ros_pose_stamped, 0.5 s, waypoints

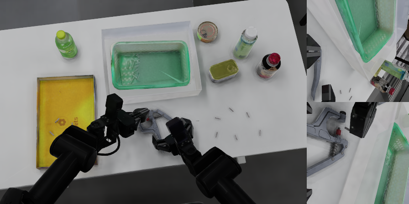R 432 -43 19, 68 35 -64, 46 -89 0, 107. L 476 29 58, 43 -75 -50, -69 -63 37, 3. Camera 144 24 1368, 27 -2 -96, -7 -100 0
right_pose: {position: {x: 0.4317, y: -0.0427, z: 0.0195}, orientation: {x: -0.880, y: -0.215, z: -0.411, w: 0.100}}
right_gripper: {position: 0.1066}
left_pose: {position: {x: 0.4759, y: 0.0294, z: 0.0584}, orientation: {x: 0.824, y: -0.264, z: 0.368, w: 0.340}}
left_gripper: {position: 0.0031}

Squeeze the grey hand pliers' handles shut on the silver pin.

right_pose: {position: {x: 0.4312, y: -0.0429, z: 0.0158}, orientation: {x: -0.880, y: -0.215, z: -0.411, w: 0.100}}
left_pose: {position: {x: 0.4748, y: 0.0332, z: 0.0491}, orientation: {x: 0.826, y: -0.264, z: 0.367, w: 0.337}}
left_gripper: {position: 0.0000}
